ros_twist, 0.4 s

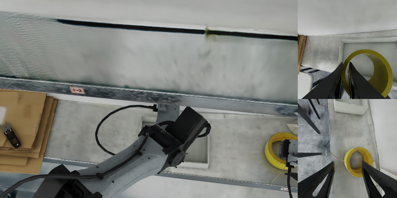R 335 -278 76, 27 49 -83, 96 -9 26, 63. L 370 71 96, 56 27 -78, 7 -96 -28, 16. Camera -5 10 899, 52 9 -85, 10 -99 -5

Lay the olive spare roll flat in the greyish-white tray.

right_twist: {linear: {x: 0.000, y: 0.000, z: 0.000}, angular: {x: 0.00, y: 0.00, z: 0.00}}
right_gripper: {position: 0.064}
left_twist: {linear: {x: 0.024, y: -0.051, z: -0.023}, angular: {x: -0.29, y: -0.01, z: 0.17}}
left_gripper: {position: 0.000}
